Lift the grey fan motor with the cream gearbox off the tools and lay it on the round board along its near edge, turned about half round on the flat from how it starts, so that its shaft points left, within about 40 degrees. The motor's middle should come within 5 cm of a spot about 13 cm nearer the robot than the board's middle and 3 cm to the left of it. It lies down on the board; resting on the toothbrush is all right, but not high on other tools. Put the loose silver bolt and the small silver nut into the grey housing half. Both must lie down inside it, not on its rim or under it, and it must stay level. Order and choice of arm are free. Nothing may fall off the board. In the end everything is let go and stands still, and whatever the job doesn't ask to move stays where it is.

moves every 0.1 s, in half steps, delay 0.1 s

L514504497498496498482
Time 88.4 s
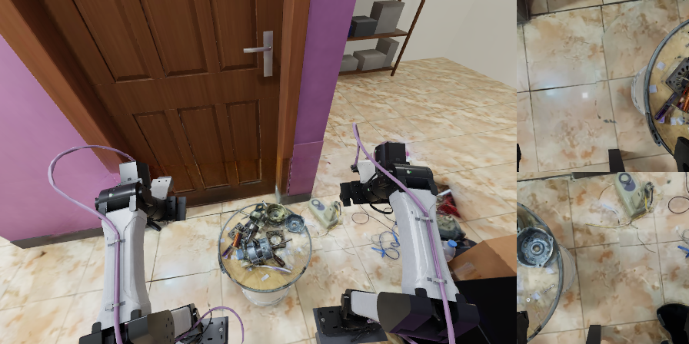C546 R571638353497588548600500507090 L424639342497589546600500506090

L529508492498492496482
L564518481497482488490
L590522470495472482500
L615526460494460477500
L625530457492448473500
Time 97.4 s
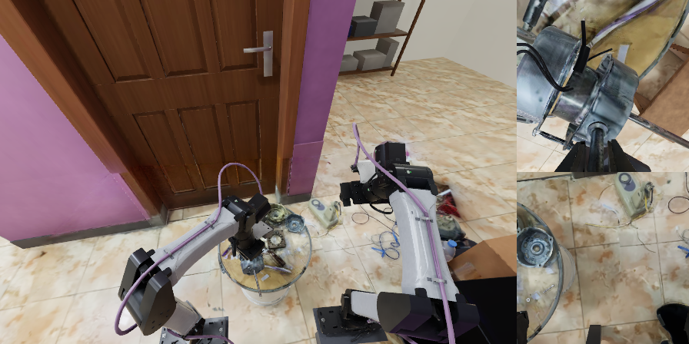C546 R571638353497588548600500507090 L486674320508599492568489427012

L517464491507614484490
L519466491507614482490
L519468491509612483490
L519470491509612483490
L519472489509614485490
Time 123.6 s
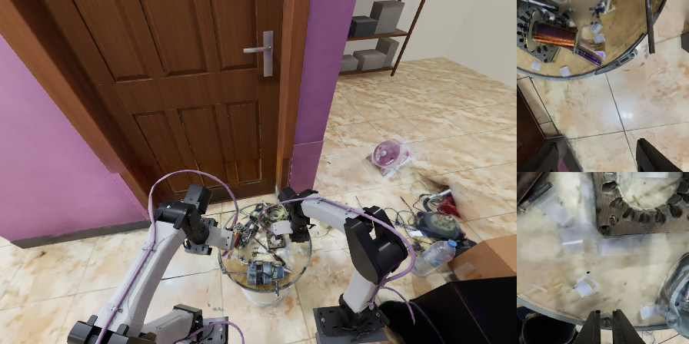C546 R529696346500600500495500600006 L454661326508598519487520403045

R530516586496524498495
R532526591494522496495
R530526582494518496495
R522532558492508495495
R517540543492502495495
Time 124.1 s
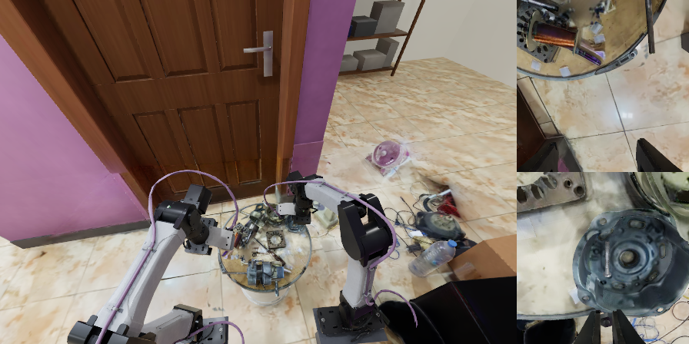C546 R534696365499600503510498599006 L454661326508598519487520403045

R511554517492498495495
R508562503492498495495
R504564496494498498495
R502566494
R504558494
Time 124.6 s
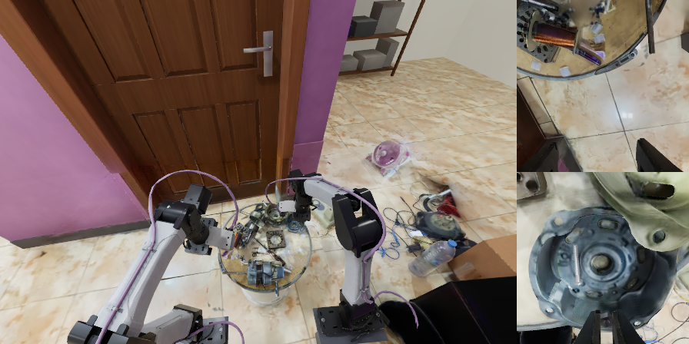C546 R535701369500600501510499599006 L454661326508598519487520403045

R502544496
R502534498496500498514
R502532496496500498506
R502532494
R503532492
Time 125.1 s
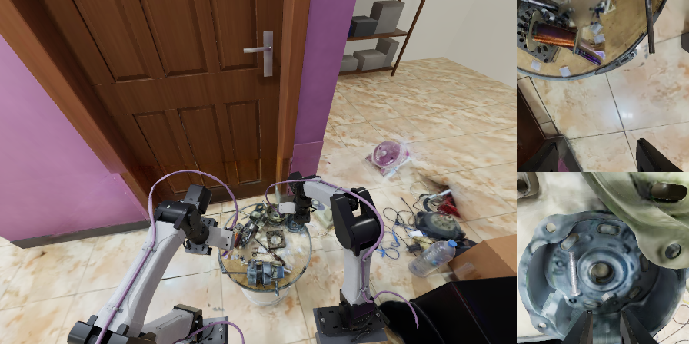C546 R535703369499600502510499599014 L454661326508598519487520403045

R505532490494500498500
R505532490494500498500
R505530490494500498500
R502514494494500498500
R500496496494500498500
R500470498494500498500
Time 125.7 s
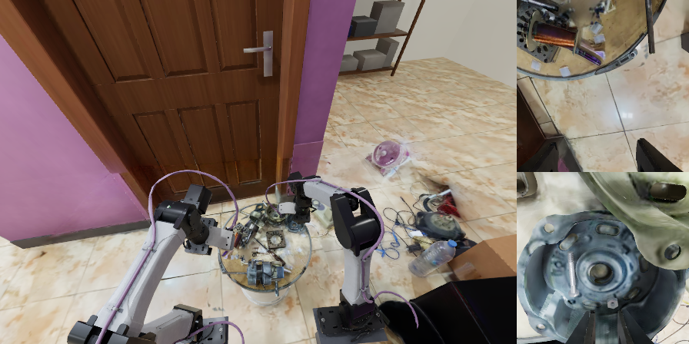C546 R535703369499600501510499599012 L454661326508598519487520403045

R500448502
R504434494494500498500
R511424485494500498500
R516432477492500497533
R518440475494500498533
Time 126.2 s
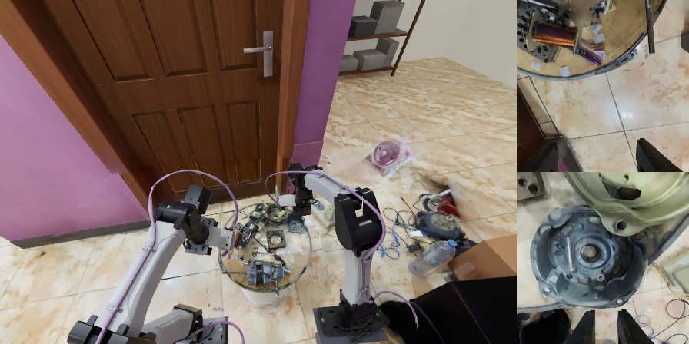C546 R535692371499600502510498599020 L454661326508598519487520403045

R512468479494500498518
R507488480492500497500
R503500486494500498500
R503502492
R500504496
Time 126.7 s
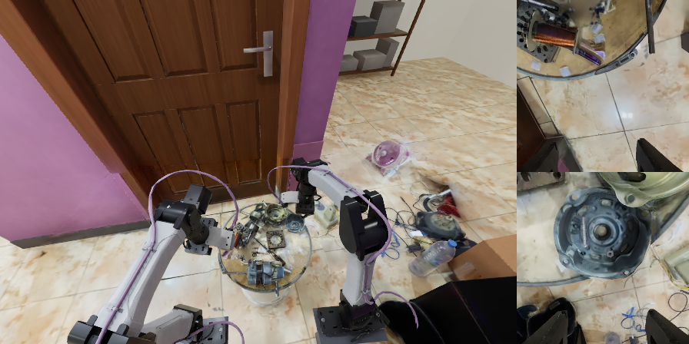C546 R537685369500600500510500599044 L454661326508598519487520403045

R500504498
R500504498
R500504498
R500504498
R500504498
R500504498
R500504498
R500504498
R500504498
R502504498
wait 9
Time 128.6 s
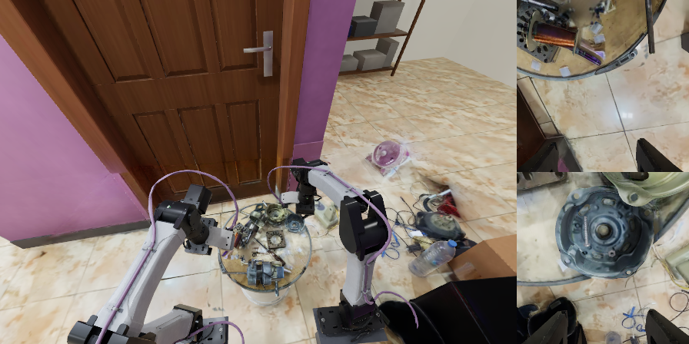C546 R537685368500600499510501599044 L454661326508598519487520403045

done
